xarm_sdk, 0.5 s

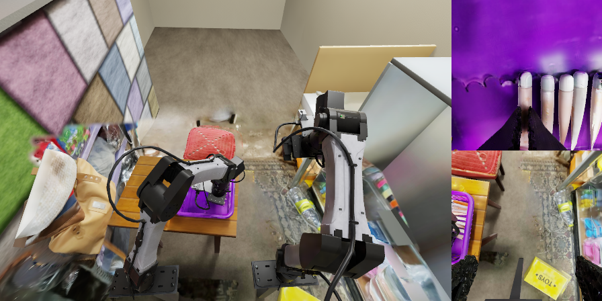R 276 -275 308, 43 0 -90, -1 -100 -1, 94. L 276 -4 9, 2 17 -99, 96 -27 -3, 8. Camera -125 -19 810, 64 -4 -76, -5 -100 1
right.set_servo_cartesian([275.6, -275.4, 307.5, -179.6, -25.6, -0.6])
right.set_gripper_position(850)
left.set_servo_cartesian([276.3, -3.9, 8.8, -178.5, -9.6, 74.0])
left.set_gripper_position(73)

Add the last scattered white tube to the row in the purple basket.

right.set_servo_cartesian([275.4, -275.4, 307.5, -179.6, -25.6, -0.6])
left.set_servo_cartesian([281.3, -8.2, 8.2, -178.9, -9.5, 74.0])
left.set_gripper_position(30)
